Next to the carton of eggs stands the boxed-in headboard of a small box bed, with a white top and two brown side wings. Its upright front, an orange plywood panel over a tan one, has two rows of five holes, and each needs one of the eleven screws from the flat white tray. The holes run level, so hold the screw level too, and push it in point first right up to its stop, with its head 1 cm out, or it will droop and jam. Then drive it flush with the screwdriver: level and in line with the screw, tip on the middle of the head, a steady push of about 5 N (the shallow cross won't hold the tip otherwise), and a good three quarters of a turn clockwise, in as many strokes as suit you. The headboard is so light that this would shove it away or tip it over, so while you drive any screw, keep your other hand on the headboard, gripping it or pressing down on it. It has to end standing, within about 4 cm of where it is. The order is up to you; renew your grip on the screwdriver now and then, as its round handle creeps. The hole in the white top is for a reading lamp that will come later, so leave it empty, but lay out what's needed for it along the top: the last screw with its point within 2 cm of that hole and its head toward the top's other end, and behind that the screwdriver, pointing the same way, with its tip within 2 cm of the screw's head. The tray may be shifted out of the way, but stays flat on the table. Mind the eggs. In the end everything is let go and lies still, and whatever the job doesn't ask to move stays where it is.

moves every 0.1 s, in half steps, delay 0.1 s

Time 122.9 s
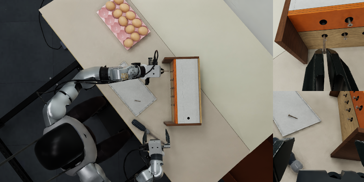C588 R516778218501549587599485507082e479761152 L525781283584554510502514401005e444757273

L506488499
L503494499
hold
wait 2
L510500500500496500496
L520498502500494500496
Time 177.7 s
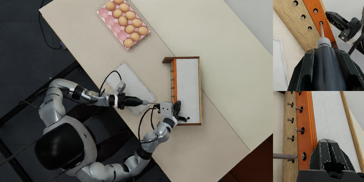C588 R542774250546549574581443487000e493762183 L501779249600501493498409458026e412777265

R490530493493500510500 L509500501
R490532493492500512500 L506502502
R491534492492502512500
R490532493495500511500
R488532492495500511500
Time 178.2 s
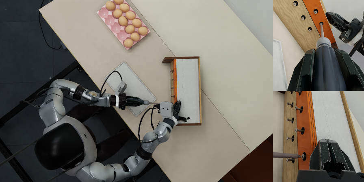C588 R542774250546549574581443487000e493762183 L501779249600502494499409458026e413777265

R488530492493500510500 L504500498
R490532493493500510500 L504502501
R491534492492502512500 L504502501
R491534492492502512500 L503500499517500497490
R490532490494500513500 L503500499534500497490e503502499
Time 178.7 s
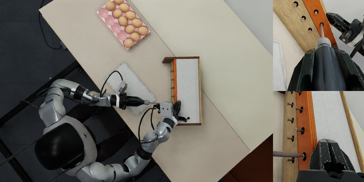C588 R542774250546549574581443487000e493762183 L502779249600502494499410457026e413777265

R491532492495500511500 L504498498558500494490
R491532492493500510500 L503498499572500494490
R488532492492500512500 L503498499581500493490
R488532492492500512500 L502500497585500493490
R490532490492500512500 L502500497583500492490
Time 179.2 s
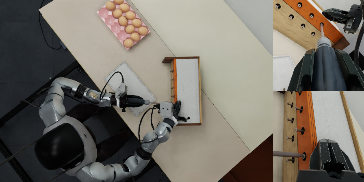C588 R542774250547549574581443487000e493762183 L502779249600500494495438422026e414776267

R491532492492500512500 L502500497583500492490
R491534492494500513500 L503500499579500491490
R491532492495500511500 L503500499575498494490
R490530493495500511500 L503500499571498493490
R488532492493500510500 L502500501568498493490
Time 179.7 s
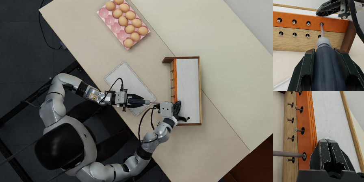C588 R542774250546549574581443487000e493762183 L503779249600499493492492401026e417773271

R488532492492500512500 L502500501561500493490
R488532492492502512500 L502498501558498494490
R491534492492502512500 L502498501548498494490
R491534492492502512500 L503496502539498496490
R490534490494500513500 L496496502522500496490
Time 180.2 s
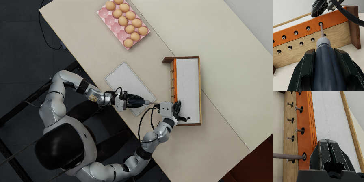C588 R542774250546549573581443487000e493762183 L503780249600498491492534406026e418770273

R490534490495500511500 L489496502509500497490
R491532492493500510500 L479506502492500502490
R491534492492500512500 L474516502481498504490
R491534492492502512500 L476516503478498504490
R488532492493500510500 L486514503481498504490
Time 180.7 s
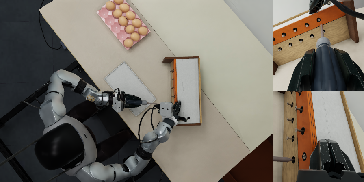C588 R542774250546549574581443487000e493762183 L499782248600500491491535407026e416770273

R488532492493500510500 L494514505482498505490
R490532490494500513500 L499516504484498506490
R491534492492502512500 L499516504485498504490
R491534492492502512500 L501516506485498504490
R491534492492502512500 L501510506489498502490
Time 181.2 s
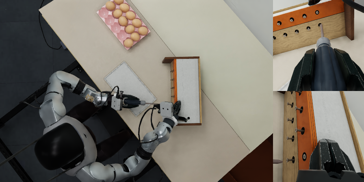C588 R542774250546549574581443487000e493762183 L498786248600503491491523403026e414771272

R490534490493500510500 L502504504456498504490
R490532490495500511500 L501500503422496507490
R491532492495500511500 L503496507398494507490
R492534490492502512500 L503494509392492508490
R490534490492500512500 L505492511392490508490
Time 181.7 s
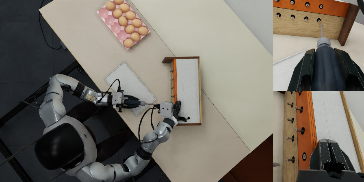C588 R542774250547549574581443487000e493762183 L498787248599506491493476403026e413774269

R488532492492500512500 L503494509392490508490
R491532492492502512500 L503492507391492507490
R491534492492502512500 L503494507391492507490
R491534492492500512500 L502494504429494504490
R490532490495500511500 L502496501467498502490
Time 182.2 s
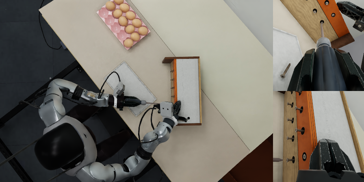C588 R542774250546549573581443487000e493762183 L499787249600507494503414450026e411777265

R488532492495500511500 L500498500493500500490
R488532492493500510500
R491534492492502512500
R492534490492502512500
R491534492492502512500
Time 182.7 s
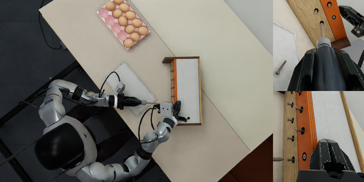C588 R542774250546549574581443487000e493762183 L499787249600507494504410457026e411777264

R491534492494500513500
R490534490494500513500
R488532492493500510500
R488532492493500510500
R491532492493500510500
R491534492492502512500
R491534492492502512500 L503500499
R490532490493500510500 L506500499
R490532490495500511500 L506500499
R490534490494500513500 L504500501
R492534490492502512500
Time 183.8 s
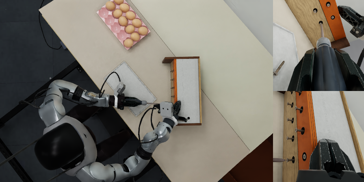C588 R542774250547549574581443487000e493762183 L499786248600507494503409458026e411777264

R491534492492502512500
R491534492492500512500
R490534490492500512500 L504502501
R488532492495500511500 L504502501
R490530493493500510500 L504502501
R491532492493500510500
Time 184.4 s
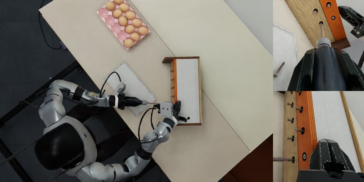C588 R542774250547549574581443487000e493762183 L500787249600507494504410457026e412777264

R491534492492500512500
R488532492492500512500
R488532492493500510500
R488532492493500510500
R491532492492500512500
R491534492494502513500
R490534490494502513500
R491532492493500510500
R491534492492500512500
R490534490492500512500
R488532492493500510500
R490530493493500510500
R491534492492500512500
R490534490494500513500
R488532492495500511500 L501500498
R488532492493500510500 L503500499516500499490
R491532492492500512500 L503500499531502497490
R491534492492502512500 L503500499557502495490
R491534492492502512500 L503498499569504495490
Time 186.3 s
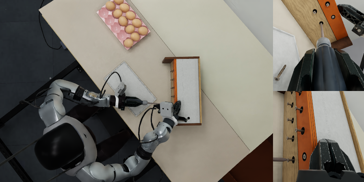C588 R542774250547549574581443487000e493762183 L500787248600506494503415447026e412777265

R488532492493500510500 L503498499588504493490
R488532492494500513500 L503498499596504491490
R490532490494500513500 L501500498602504490490
R490534490492500512500 L503500499603504491490
R490534490492500512500 L502500501606504491490
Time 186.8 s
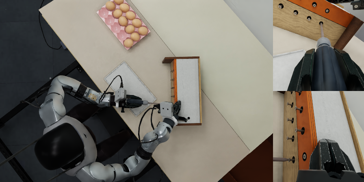C588 R542774250547549573581443487000e493762183 L501787249600505494496466406026e415774269

R491534492492500512500 L502500501604504490490
R491534492492500512500 L502500501600504489490
R490532490493500510500 L502500501596504491490
R488532492493500510500 L502498501591504492490
R488532492493500510500 L502498501588504493490
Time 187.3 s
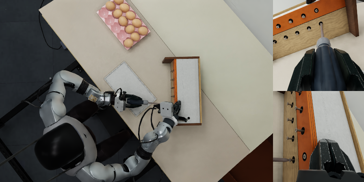C588 R542774250547549574581443487000e493762183 L501787249600504491491540409026e418770273

R491534492492500512500 L502498501584504490490
R491534492494500513500 L502498501582504491490
R490534490494500513500 L502498501579504491490
R488532492495500511500 L502496501576502492490
R488532492493500510500 L502496501573502492490
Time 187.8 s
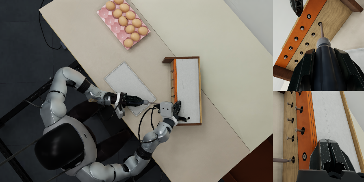C588 R542774250547549574581443487000e493762183 L501787248599505489490586450026e422766276

R488532492492500512500 L502494504572502491490
R490534490492500512500 L501496506565502491490
R491534492492502512500 L501496506559502492490
R491534492492502512500 L501496506546500493490
R491534492492502512500 L502494504536500493490
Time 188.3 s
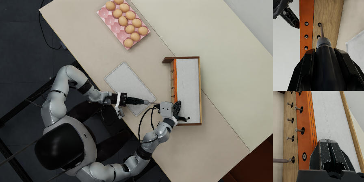C588 R542774250547549574581443487000e493762183 L502787249599507488493600496026e425764277

R490534490494500513500 L495494504521500495490
R490534490494500513500 L491494503511500495490
R490532490492500512500 L492494504505500496490
R490534490492500512500 L494494505458498500490
R490534490492500512500 L497494505412496505490
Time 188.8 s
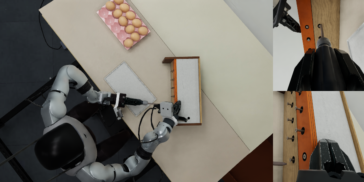C588 R542774250547549573581443487000e493762183 L500787248599507487494600506026e425763278

R491534492492500512500 L500490507378492508490
R491534492492500512500 L505484511372490506490
R490532490493500510500 L505482513369488507490
R488530492495500511500 L505482511369488507490
R488532492493500510500 L505482511369488507490
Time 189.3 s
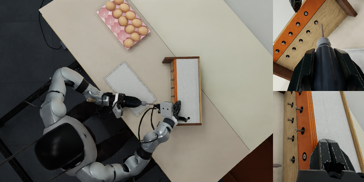C588 R542774250547549574581443487000e493762183 L499788247599506489488567427026e419768275

R491534492492502512500 L504486512371488508490
R491534492492502512500 L505486513371488508490
R490534490494502513500 L505488513369490507490
R490534490494500513500 L504490515371490508490
R491534492494500513500 L503492517369488509490
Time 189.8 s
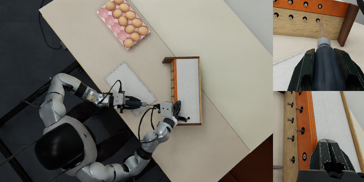C588 R542774250547549573581443487000e493762183 L499788247599506492493474404026e415773270

R490534490492500512500 L503490514369488509490e481522472
R488532492493500510500 L500490510369490509490
R488532492493500510500 L502492508416494505490
R491534492492500512500 L501492506461496500490
R490534490492500512500 L501494503490498498490
